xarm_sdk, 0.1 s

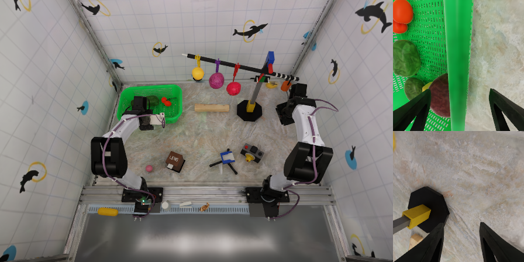R 347 -392 167, 41 -11 -91, -89 -29 -36, 37. L 381 298 95, 49 4 -87, -87 -5 -49, 61. Camera -177 1 945, 50 4 -87, 1 -100 -4
right.set_servo_cartesian([346.6, -392.5, 167.4, -158.3, -12.4, -76.8])
right.set_gripper_position(325)
left.set_servo_cartesian([380.7, 297.6, 94.8, -150.6, 0.5, -86.3])
left.set_gripper_position(542)

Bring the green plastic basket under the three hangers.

right.set_servo_cartesian([346.6, -392.6, 167.5, -158.3, -12.4, -76.8])
right.set_gripper_position(319)
left.set_servo_cartesian([392.0, 299.7, 80.0, -150.6, 0.3, -86.2])
left.set_gripper_position(535)
